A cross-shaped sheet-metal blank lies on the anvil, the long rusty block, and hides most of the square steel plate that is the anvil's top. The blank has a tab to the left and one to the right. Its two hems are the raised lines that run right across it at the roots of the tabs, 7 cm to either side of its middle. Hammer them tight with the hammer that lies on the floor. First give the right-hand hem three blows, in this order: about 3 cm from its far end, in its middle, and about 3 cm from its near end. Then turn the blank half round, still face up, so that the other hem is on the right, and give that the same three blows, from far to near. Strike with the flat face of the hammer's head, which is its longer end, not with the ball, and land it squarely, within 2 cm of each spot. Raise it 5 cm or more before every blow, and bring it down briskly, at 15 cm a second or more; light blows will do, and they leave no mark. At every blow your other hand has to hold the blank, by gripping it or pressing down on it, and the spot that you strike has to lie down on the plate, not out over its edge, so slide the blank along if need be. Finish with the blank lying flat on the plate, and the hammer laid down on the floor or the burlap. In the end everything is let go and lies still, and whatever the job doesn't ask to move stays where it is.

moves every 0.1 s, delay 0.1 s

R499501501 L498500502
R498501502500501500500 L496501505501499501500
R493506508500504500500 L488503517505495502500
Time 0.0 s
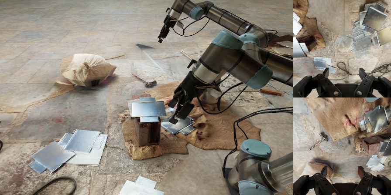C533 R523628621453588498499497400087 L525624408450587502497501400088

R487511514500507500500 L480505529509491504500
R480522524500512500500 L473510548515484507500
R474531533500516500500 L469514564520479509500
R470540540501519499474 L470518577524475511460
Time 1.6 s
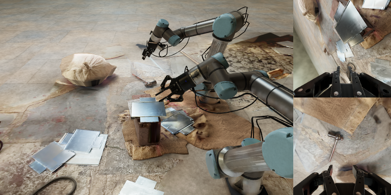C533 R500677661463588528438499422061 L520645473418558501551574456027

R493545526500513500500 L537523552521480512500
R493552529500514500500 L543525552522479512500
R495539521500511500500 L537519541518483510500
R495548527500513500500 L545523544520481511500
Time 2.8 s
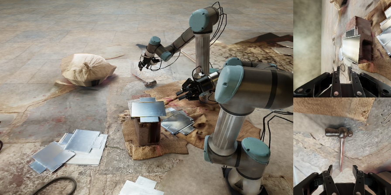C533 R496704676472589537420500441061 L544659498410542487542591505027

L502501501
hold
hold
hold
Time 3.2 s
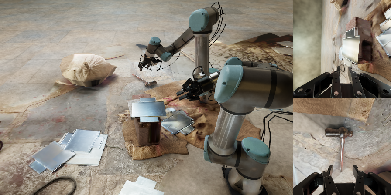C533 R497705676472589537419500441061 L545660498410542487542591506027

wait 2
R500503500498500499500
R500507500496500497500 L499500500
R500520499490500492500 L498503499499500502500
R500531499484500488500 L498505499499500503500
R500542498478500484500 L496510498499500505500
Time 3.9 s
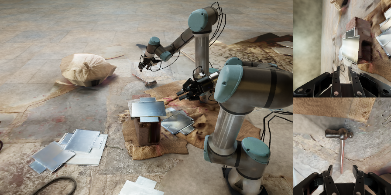C533 R497707676475591534419500441061 L545660498410542487542591506027

R500550497475500482500 L496513498499500506500
R501554497474500482500 L495516498499500508500
R501556497474501482500 L495518497499500509500
R501552497479501485500 L494519497499500509500
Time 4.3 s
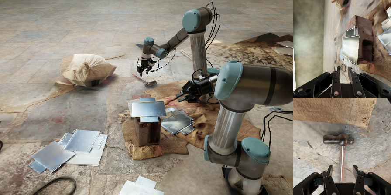C533 R497721676491599513419500441061 L544663498408537487537593505027

R500546498484500489500 L494520497499500510500
R500533499490500493460 L494520497499500510500
R500522499495500497460 L494520497499500510500
R500511500497500498460 L494520497499500510500
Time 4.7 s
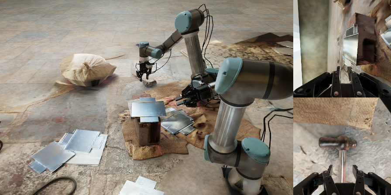C533 R497731675500600501419500442061 L542668497405529486529596504027

R499503500 L494520497499500510500
R499500500499500500460 L494521497498500510500
R499498500500500500463 L495521497498500510500
R499495500498500503477 L495521497498500510500
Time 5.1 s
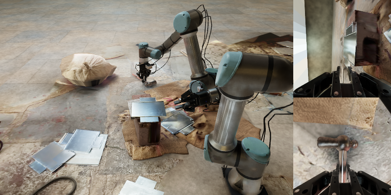C533 R498732675501600500419500442022 L541673496403521486521598503027

R499491500496500506478 L495520497499500510500
R498484497489500516478 L494520497499500510500
R497478494483500526490 L494520497499500510500
R496473487476500535490 L494520496499500510500
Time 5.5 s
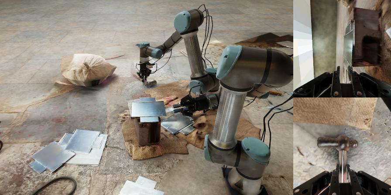C533 R498731675495600495419494442022 L540678496402514486514599502027

R495469481472500541490 L494520496499500509500
R493463472470500545490 L494519496499500509500
R491457464469500547490 L495518497499500508500
R489451463473500541490 L496514497499500507500
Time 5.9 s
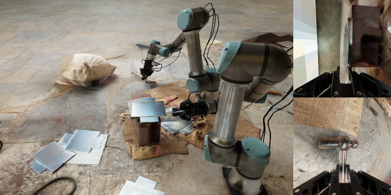C533 R497725670466590473427457448022 L539682495401506485506600501027

R487446464477501535490 L496511498499500505500
R488453474485501524490 L497507499499500504500
R490462482491501515490 L498505499
R493475490495501508490 L499502500
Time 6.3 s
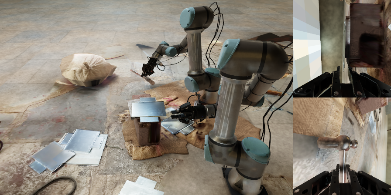C533 R494714661442569457444428460022 L538685494401501485501600500027

R496484495498500504490
R497491497
R498494499
R499496500
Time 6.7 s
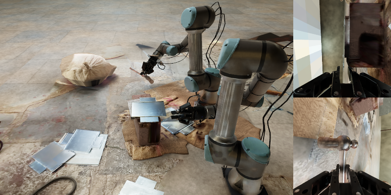C533 R493709659439565455447424463022 L538686494401500485500600500027

R499497500
R499497500
R499498500
hold
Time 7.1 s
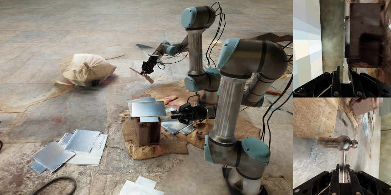C533 R493709659438565455447424462022 L537686494401500485500600500027

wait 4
R500499499 L496500500500503500500
R500498498500499500490 L493501501500505500500
R498490490500495500490 L481501502500512500500
R497482482500492500490 L471501503500518500500
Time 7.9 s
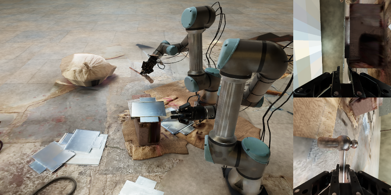C533 R493708659438565455448424462022 L537686494401500487500600500027

R494468467500485500490 L466501503500520500500
R492456454500479500490 L466501503500521499500
R490446440500474500490 L475501502500516499473
R489439430500470500490 L483500501500511500473
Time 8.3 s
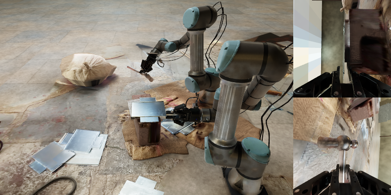C533 R491700650445564447454424455022 L528686495400500505500600500027

R488437422500467500490 L491500500500506500473
R488437417500466500490 L495500500500503500490
R488439412499465500490 L498500500500501500481
R488441410499465500490 L499500500500500500495
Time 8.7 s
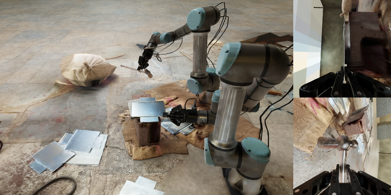C533 R488687634459564435465424446022 L526686495400500510500600500006

R488444407497464502490 L501499504500495500495
R488447404495464503490 L502498507500491500495
R488451401491464504490 L503498511500484499495
R488453399487464504490 L504498515499480499495
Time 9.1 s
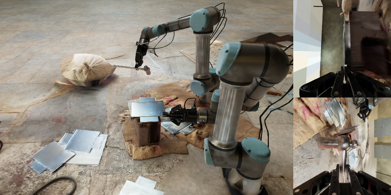C533 R485672609482562424487422439022 L526686496400500505500600500006

R487456396482464504490 L504500516499478499495
R487459394479464504490 L505502517499477499495
R487463391476464503490 L504503513499482499495
R486465390475464501490 L504503510499486499495
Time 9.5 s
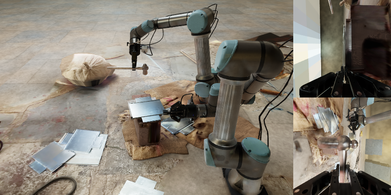C533 R482662587502552414504414448022 L527685500401501490501600499006

R486469387474467500490 L503503506499491500495
R486472385474469498490 L502502503499495500495
R486476382474476497490 L502501502
R485479379474481496490
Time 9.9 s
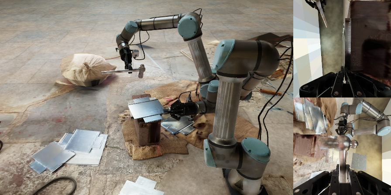C533 R479654560527533410517406471022 L527686501402501481501600499006

R485483381476487495490
R485486383477492495490
R487490398481495495490
R489493412484498496490
